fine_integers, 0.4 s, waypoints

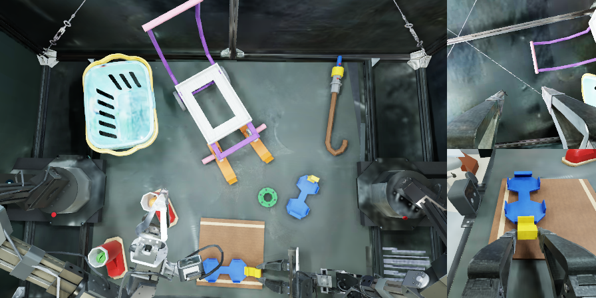R -223 -86 36, 1 96 -27, 100 -1 1, 22. L -13 127 333, 95 -31 6, 11 15 -98, 39. Camera 3 7 866, 15 2 -99, 1 -100 -1
-22297,-8626,3586,-14141,-14115,-10742,2171,-1299,12687,33274,-8656,14335,-13415,3941

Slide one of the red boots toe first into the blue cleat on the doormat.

-22202,-8542,3639,-14136,-14125,-10742,0,-3310,13664,28274,-6172,16471,-10915,4034
